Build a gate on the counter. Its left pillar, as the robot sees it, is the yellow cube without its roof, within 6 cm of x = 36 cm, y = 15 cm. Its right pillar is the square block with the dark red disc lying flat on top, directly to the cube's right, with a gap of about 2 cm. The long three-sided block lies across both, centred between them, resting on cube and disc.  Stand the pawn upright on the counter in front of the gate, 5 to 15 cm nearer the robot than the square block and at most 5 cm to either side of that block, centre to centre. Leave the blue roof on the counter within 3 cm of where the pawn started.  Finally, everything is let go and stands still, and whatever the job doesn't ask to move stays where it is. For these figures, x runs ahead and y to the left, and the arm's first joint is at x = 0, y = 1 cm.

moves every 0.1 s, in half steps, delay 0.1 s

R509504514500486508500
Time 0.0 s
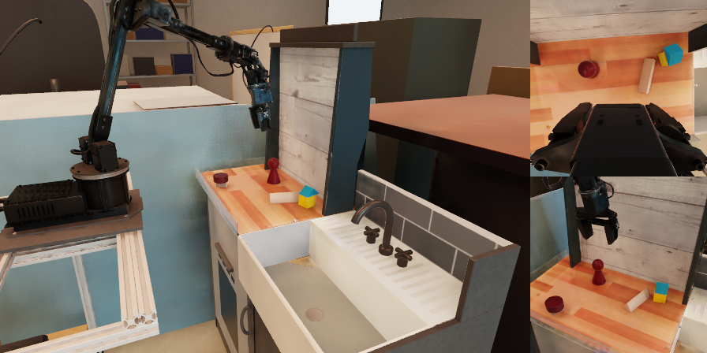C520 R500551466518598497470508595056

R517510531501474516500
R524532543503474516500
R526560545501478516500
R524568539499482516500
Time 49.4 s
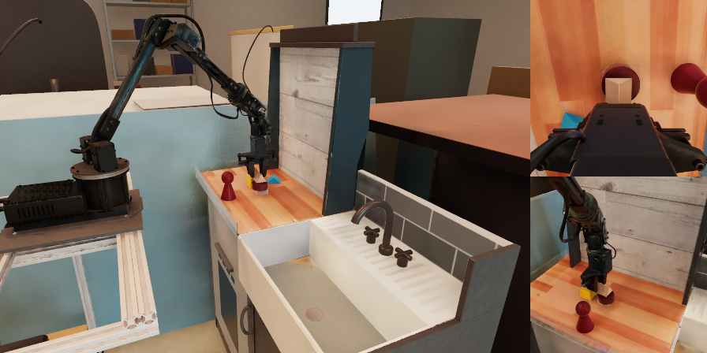C520 R495583466501600501595499531022

hold
hold
hold
R498500500500500502519
R500500500500500500519
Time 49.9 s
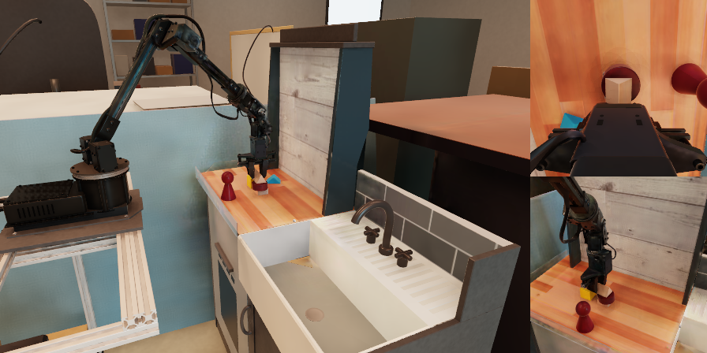C520 R495583466501600501595499531024

R500500500500500500516
hold
hold
hold
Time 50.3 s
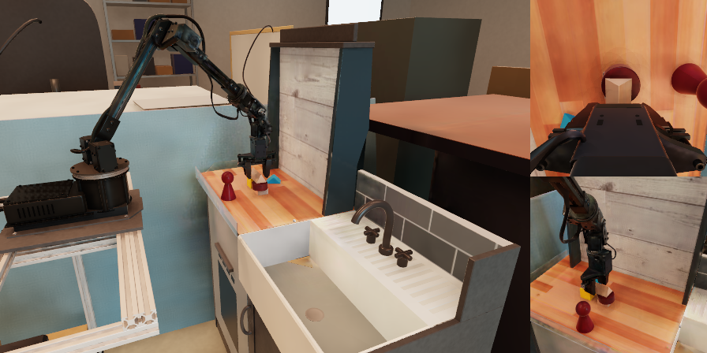C520 R495583466501600501595499531040

hold
R500482500
R500464500
R500438500
R500414500
R494402494
R485398487
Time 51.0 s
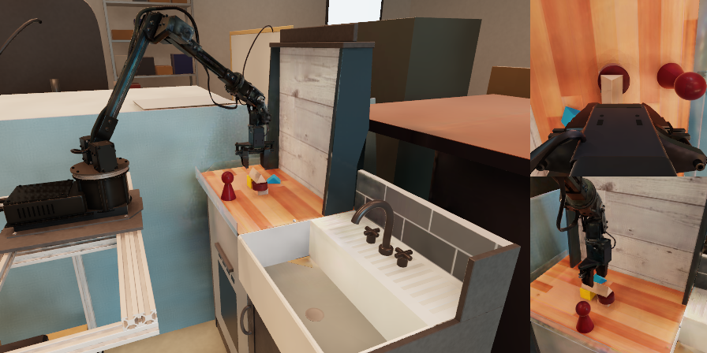C520 R493572465499600499595501532040

R492432490
R500468498
R500490496
R498498494
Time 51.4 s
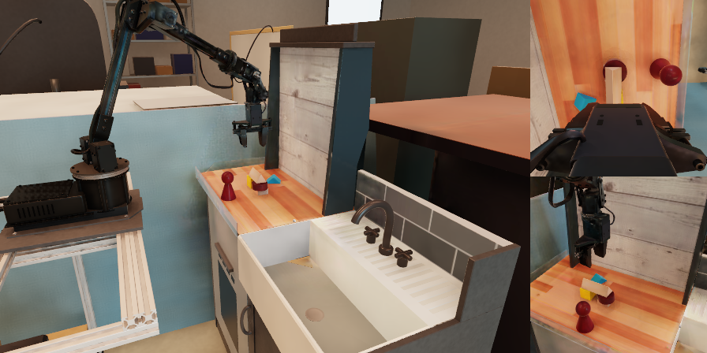C520 R493562465502600503595497532040

R500496496
R500498496
hold
hold
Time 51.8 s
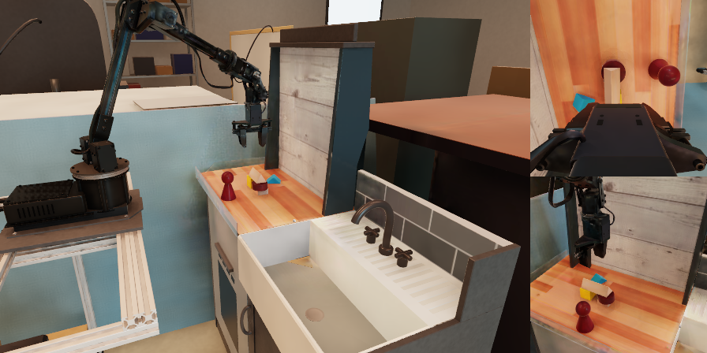C520 R493562465501600502595498531040

hold
hold
hold
hold
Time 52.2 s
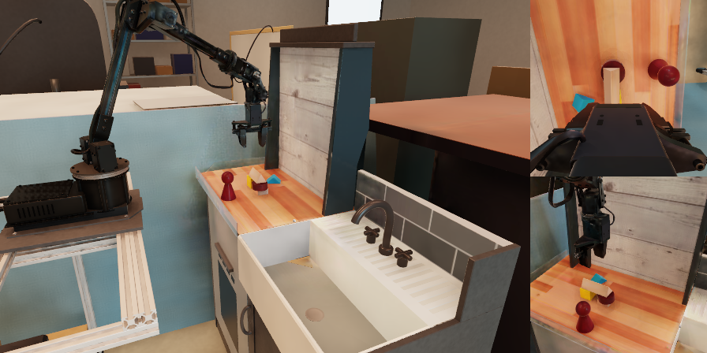C520 R493562465501600502595498531040

hold
hold
hold
hold
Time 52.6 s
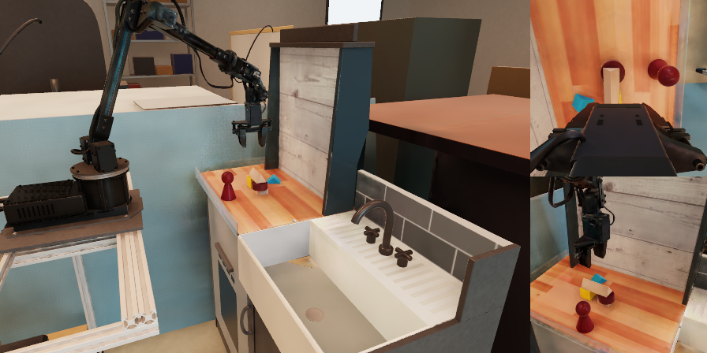C520 R493562465501600502595498531040

hold
hold
hold
hold
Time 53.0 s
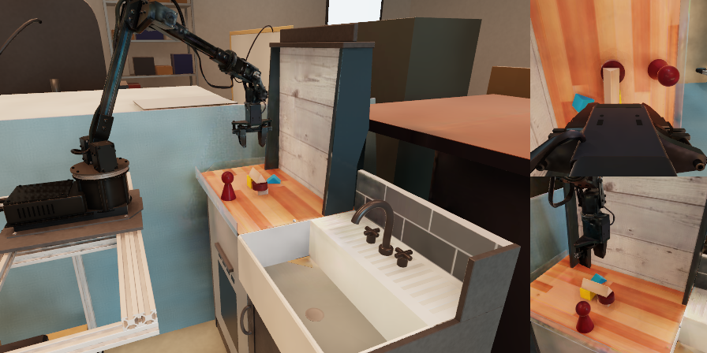C520 R493562465501600502595498531040

done
